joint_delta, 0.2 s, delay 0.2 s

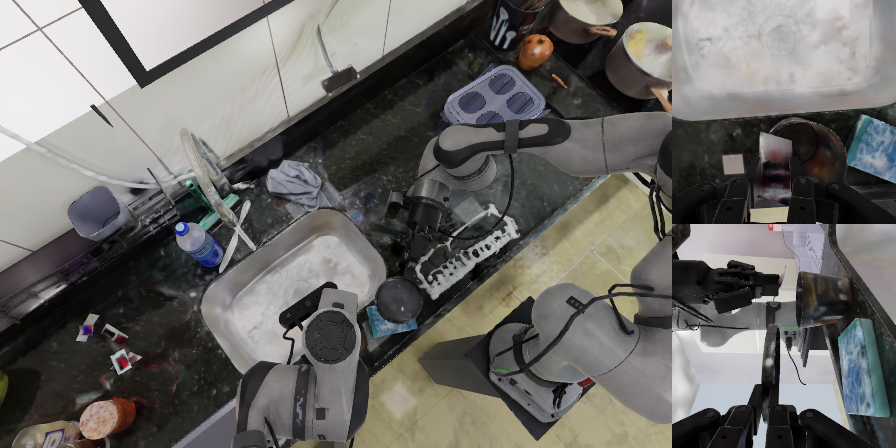R joints 99 -69 -122 -129 1 98 -39, 299 -196 124, -56 82 -3, 2 -3 -100, 10. L joints -27 -10 -19 -156 -6 148 -38, 283 31 128, 1 -1 -100, -6 -100 1, 27. Camera 254 44 1027, 25 -19 -95, -61 -80 0

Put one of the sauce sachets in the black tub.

R500500500500500500500491 L492507478510500490451473
